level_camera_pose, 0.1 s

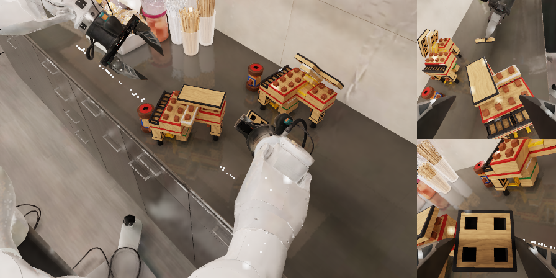R 120 664 573, -8 53 84, 80 54 -26, 63. L -146 544 683, 77 61 -20, -50 37 -78, 74. Camera 807, 0 78 63, 100 0 0
R530666393492553584580554474063 L464636421577561480450537422074

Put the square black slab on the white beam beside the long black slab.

R525662396487544589577561482021 L472635418579558480449544426075
